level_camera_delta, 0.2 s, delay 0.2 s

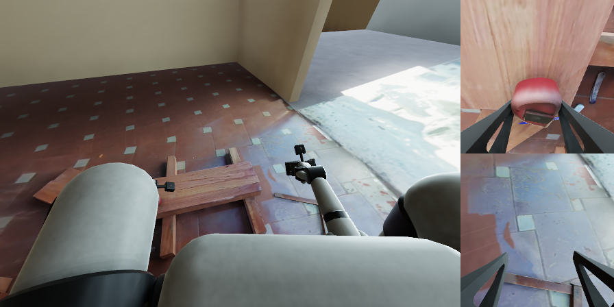R 351 620 514, 15 67 73, 98 -22 0, 89. L -372 711 365, -14 99 -2, 29 2 -96, 58. Base. Camera 849, 1 72 69, 100 -1 0

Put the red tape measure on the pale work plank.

R500500500500500500500 L503504501500500500460 B500500500
